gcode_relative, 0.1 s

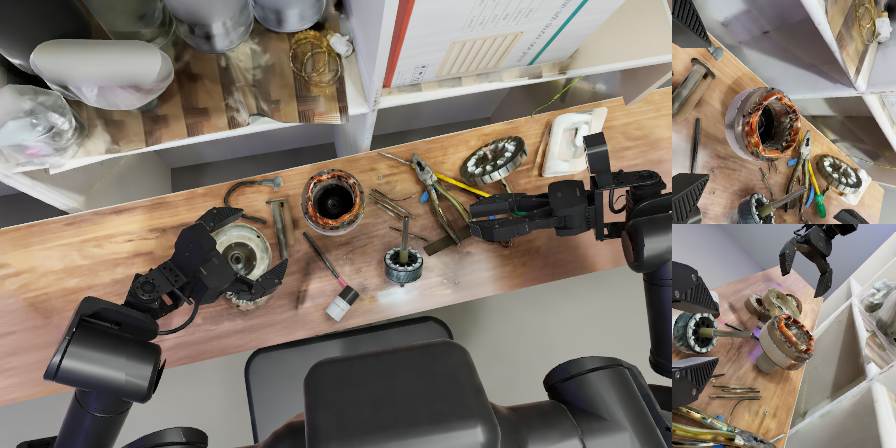R 301 -238 151, 10 91 -41, 69 -36 -63, 44. L 332 118 155, 42 -64 -64, -84 -54 0, 108. Camera 157 30 1028, 20 -3 -98, -16 -99 0

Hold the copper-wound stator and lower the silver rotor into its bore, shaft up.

T1 G91 G1 X-0.5 Y12.6 Z-7.0 A0.6 B0.5 C1.0 S42.5
T2 G91 G1 X5.7 Y-11.9 Z-10.7 A0.0 B0.1 C-0.3 S107.8
